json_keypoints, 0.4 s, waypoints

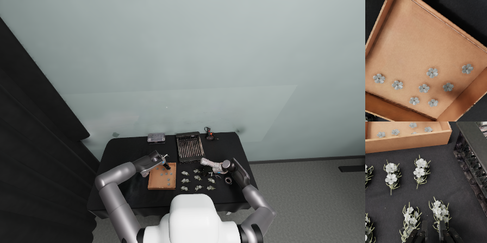R 456 -112 54, 18 72 -67, 97 -24 -1, 16. L 498 136 85, 14 -21 -97, 85 53 1, 30. Camera -63 29 1277, 65 -1 -76, -3 -100 -1
{"right": {"points": [435.0, -199.1, 133.9, 439.0, -108.0, 53.7, 473.6, -116.7, 53.5]}, "left": {"points": [480.7, 161.6, 201.1, 518.7, 149.4, 85.2, 476.8, 122.9, 84.9]}}

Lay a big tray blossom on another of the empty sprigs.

{"right": {"points": [447.4, -232.9, 134.0, 447.3, -142.1, 53.6, 482.8, -149.4, 53.3]}, "left": {"points": [482.6, 187.8, 202.0, 522.8, 191.7, 86.4, 496.0, 150.1, 86.2]}}
